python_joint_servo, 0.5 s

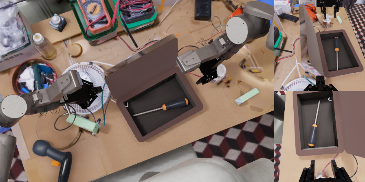R joints 52 79 -80 -109 19 18 58, 285 -263 151, -9 37 -92, 100 0 -9, 37. L joints -24 42 43 -95 -15 14 -62, 357 28 184, -6 -82 -57, -100 7 0, 0. Camera 139 5 1097, 18 -8 -98, -41 -91 0
right.servo_j([0.910, 1.387, -1.399, -1.908, 0.328, 0.321, 1.019])
right.gripper.move(0.037)
left.servo_j([-0.424, 0.724, 0.758, -1.663, -0.263, 0.241, -1.081])
left.gripper.move(0.000)

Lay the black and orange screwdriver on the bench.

right.servo_j([0.786, 1.081, -1.461, -2.005, 0.356, 0.884, 0.707])
right.gripper.move(0.039)
